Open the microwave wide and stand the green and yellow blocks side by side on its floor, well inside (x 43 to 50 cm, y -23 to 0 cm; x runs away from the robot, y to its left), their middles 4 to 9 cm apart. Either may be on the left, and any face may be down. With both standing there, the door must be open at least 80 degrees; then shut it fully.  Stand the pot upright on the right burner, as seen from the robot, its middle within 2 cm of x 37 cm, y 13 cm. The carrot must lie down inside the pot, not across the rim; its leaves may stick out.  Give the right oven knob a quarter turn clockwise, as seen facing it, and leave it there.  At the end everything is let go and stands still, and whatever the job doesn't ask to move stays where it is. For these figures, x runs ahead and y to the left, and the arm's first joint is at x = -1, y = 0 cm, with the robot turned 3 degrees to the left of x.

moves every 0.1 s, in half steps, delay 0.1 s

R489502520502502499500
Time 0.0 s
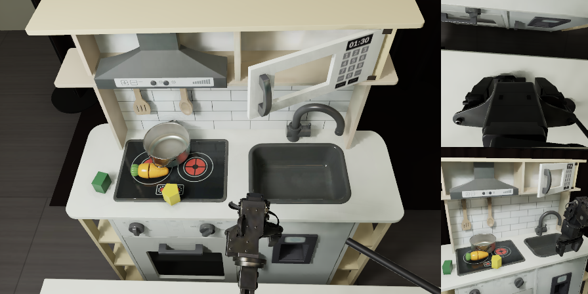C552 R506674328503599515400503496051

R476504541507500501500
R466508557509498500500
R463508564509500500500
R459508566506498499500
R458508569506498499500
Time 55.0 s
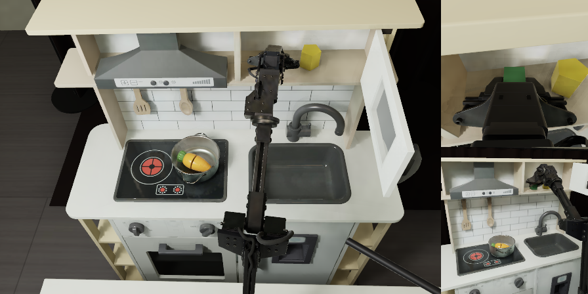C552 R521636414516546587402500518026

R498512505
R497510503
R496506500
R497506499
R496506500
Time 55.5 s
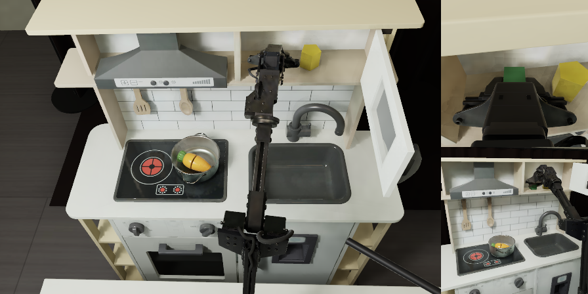C552 R521636415516543589402500518026

R495504498
R495504498
R497504499
R497504499
R496504500
R496506500
R495504498
R496504500
R497504499
R496504500
R495504498498496501527
R495504498498496501527
R494492481498496501522
R488476464500496500505
R487466447
R485454430
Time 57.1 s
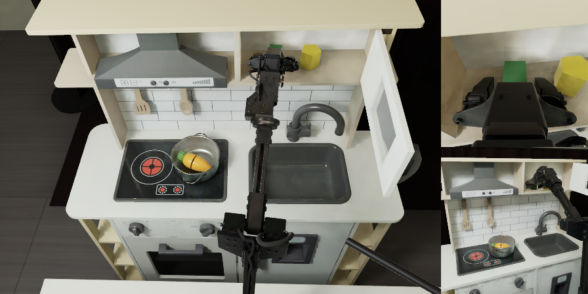C552 R520636412515546588401499517051

R483458422
R483466422
R489476420504502498500
R495480419505504498500
R508486420508510494500
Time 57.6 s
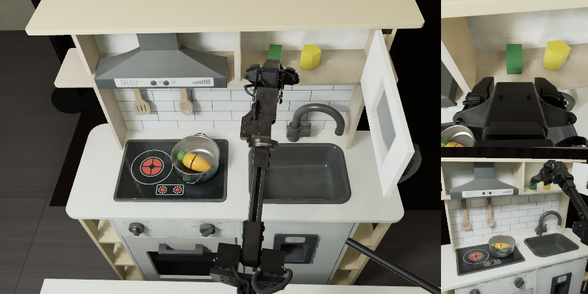C552 R518632397515547587401500517051

R520488421514516492500
R529496422515520494500
R532498423515520495500
R535498426516520493500
R535498426516522493500
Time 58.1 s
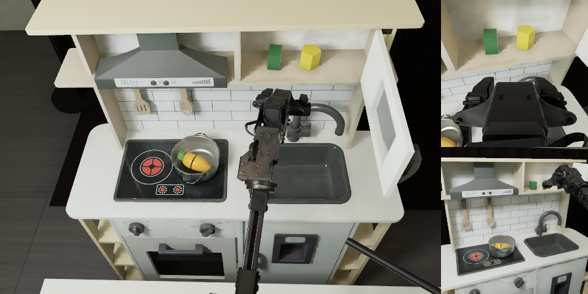C552 R524633380530538588405503531051

R533502426516522493500
R533502426516522493500
R533502426516522493500
R533500426516522493500
R535504426515524494500
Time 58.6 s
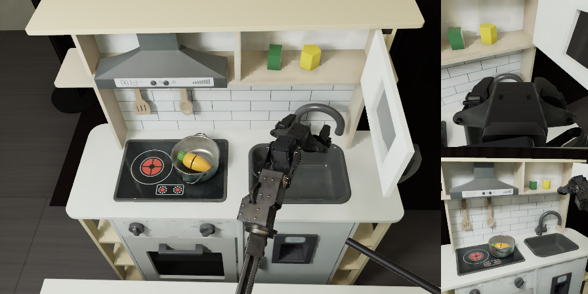C552 R533635365548525584413504548051

R537504425516524493500
R535504426515524494500
R536502423515526494500
R535500426512528493500
R538500427510532493500
